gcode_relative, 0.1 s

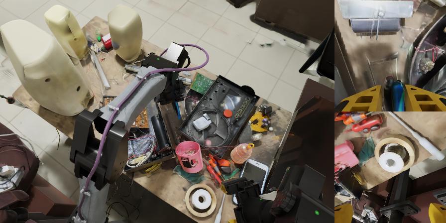R 242 -128 168, -1 37 -93, -73 -63 -25, 71. L 480 155 85, 24 -8 -97, 58 -78 21, 18. Camera 150 0 757, 37 20 -90, 48 -88 0

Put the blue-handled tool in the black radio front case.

T1 G91 G1 X0.0 Y0.0 Z0.0 A0.0 B0.0 C0.0 S72.1
T2 G91 G1 X0.4 Y-7.7 Z7.6 A0.8 B-0.8 C-3.4 S0.0
